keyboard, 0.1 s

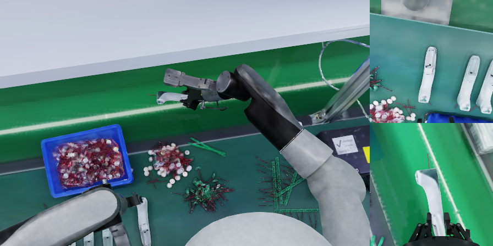R 2 983 492, -50 81 30, 22 -21 95, 22. L -157 940 144, 2 99 15, -94 8 -34, 46. Camera 1073, 0 93 38, 100 0 0

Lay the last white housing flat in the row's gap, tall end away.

R> d9 r4 s19 k4 j5 x22 L> d16 r14 w15 i1 q2 l1
